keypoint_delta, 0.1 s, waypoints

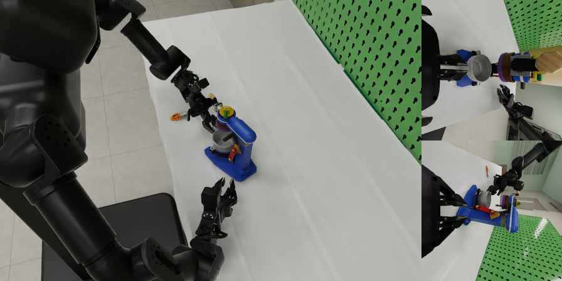R 57 975 579, 32 17 93, 94 -14 -30, 21. L 13 981 818, 51 50 -70, -80 0 -59, 10. Camera 1050, 0 79 61, 100 0 0

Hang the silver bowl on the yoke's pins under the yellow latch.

R501500500495501500504499498 L499500500511499508494499496
